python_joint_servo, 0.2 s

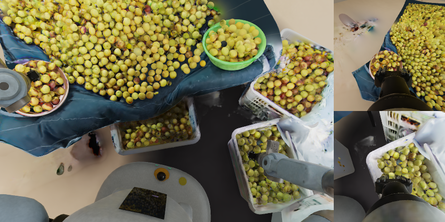R joints 13 40 -121 79 123 2 10, 327 -428 205, 20 0 -98, 0 -100 0, 26. L joints 10 8 34 -122 -139 3 -69, 371 526 594, 34 42 -84, 74 -67 -3, 40. Camera 175 -23 1357, 24 5 -97, 21 -98 0
right.servo_j([0.219, 0.690, -2.112, 1.375, 2.154, 0.036, 0.168])
right.gripper.move(0.026)
left.servo_j([0.174, 0.134, 0.597, -2.132, -2.434, 0.056, -1.205])
left.gripper.move(0.040)

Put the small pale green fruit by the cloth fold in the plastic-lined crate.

right.servo_j([0.201, 0.702, -2.104, 1.354, 2.162, 0.041, 0.160])
right.gripper.move(0.022)
left.gripper.move(0.041)
